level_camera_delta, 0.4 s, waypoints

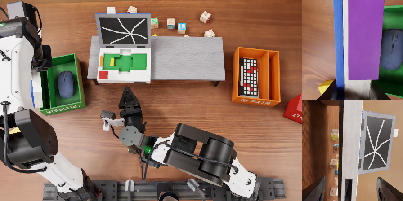R -88 793 281, -19 10 98, -4 -99 10, 56. L -377 711 345, -36 93 11, 92 34 19, 31. Camera 902, -2 95 31, 100 2 0

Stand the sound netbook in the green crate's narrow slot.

R500500500500500500501 L497521501501501500469
